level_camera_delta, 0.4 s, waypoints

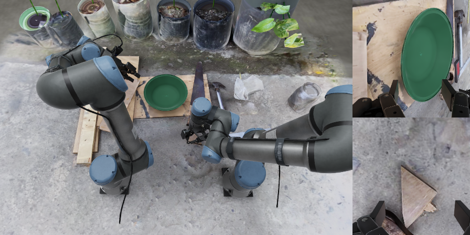R 103 1011 418, 0 100 0, -92 0 -39, 88. L -219 925 724, 72 68 -14, 67 -73 -13, 60. Camera 1071, 1 89 46, 100 -1 0

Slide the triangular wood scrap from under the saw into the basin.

R498519498 L500500500500500500501
